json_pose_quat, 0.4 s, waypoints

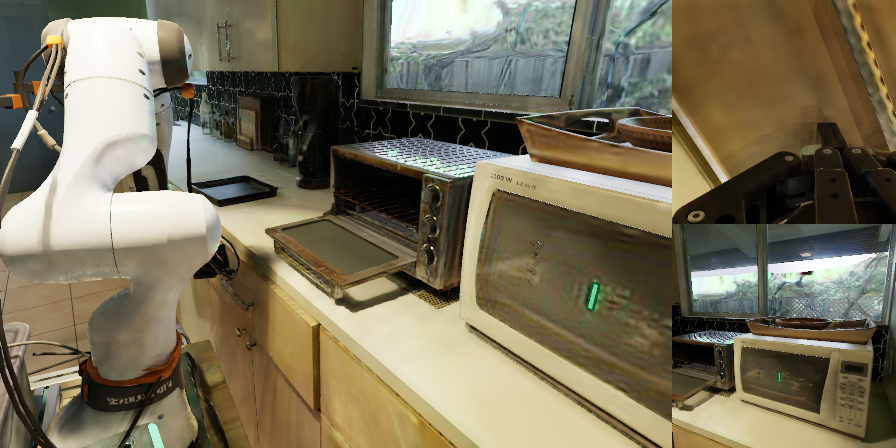R 242 514 152, 76 10 -64, -63 37 -69, 1. Camera 20 -596 685, 42 84 -34, 90 -44 0
{"arm": {"position": [0.242, 0.514, 0.152], "rotation": [0.376, -0.526, 0.737, -0.197], "gripper": 0.001}}

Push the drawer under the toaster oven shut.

{"arm": {"position": [0.265, 0.504, 0.147], "rotation": [0.362, -0.553, 0.718, -0.218]}}
